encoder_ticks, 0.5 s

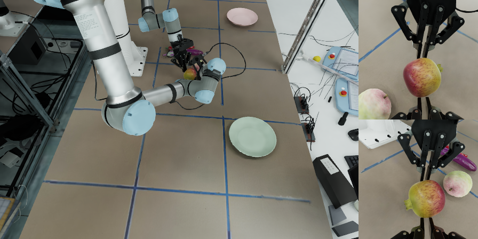R joints 45 -65 78 -36 146 -56, 446 -201 66, -25 52 -82, 76 63 17, 12. L joints -17 -140 -82 -116 -88 -31, 378 -121 68, 29 -35 -89, -77 -64 0, 11. Camera 403 -1132 1001, -3 58 -82, 100 7 1
2556,1308,2932,1637,3712,1416,12,1859,453,1120,732,1045,1697,11

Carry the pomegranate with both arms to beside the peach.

2590,1288,3045,1525,3747,1390,12,1844,448,1023,829,1033,1702,12
